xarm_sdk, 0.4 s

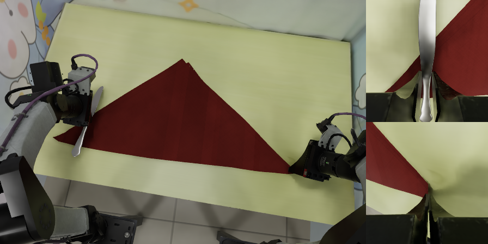R 258 -294 20, 26 43 -86, 4 -90 -44, 1. L 294 324 40, 39 -5 -92, -5 -100 3, 15. Camera 88 -3 802, 30 6 -95, 18 -98 0
right.set_servo_cartesian([257.8, -294.5, 20.3, -152.9, -14.5, -4.9])
right.set_gripper_position(6)
left.set_servo_cartesian([293.9, 323.7, 40.1, 178.0, -22.8, -2.3])
left.set_gripper_position(144)

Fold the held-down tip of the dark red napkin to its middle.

right.set_servo_cartesian([256.1, -278.2, 40.8, -157.3, -14.8, -3.5])
right.set_gripper_position(0)
left.set_servo_cartesian([262.9, 286.8, 26.0, 179.4, -23.9, -1.6])
left.set_gripper_position(0)
